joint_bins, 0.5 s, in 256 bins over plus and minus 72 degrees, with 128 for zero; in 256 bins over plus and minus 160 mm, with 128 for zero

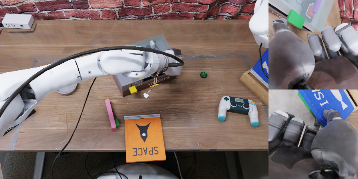R joints 33 -52 -103 -77 -29 -61 65, 623 -521 237, -37 -31 -88, -51 86 -8, 8, tips -54 -156 230, -53 -171 230, -28 -144 134, -8 -148 132, 10 -153 129. L joints -13 29 84 -98 66 -20 -30, 587 -86 157, 64 30 -71, 43 -90 1, 62, tips -75 131 220, -75 204 220, -32 146 134, -10 144 129, 6 152 117. Camera 40 13 880, 53 1 -85, 1 -100 0

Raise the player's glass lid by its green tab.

126 132 123 129 134 122 120 0 128 128 128 128 128 128 128 128 128 128 128 128 128 128 128 129 127 129 135 131 127 135 172 128 128 128 128 128 128 128 128 128 128 128 128 128 128 128
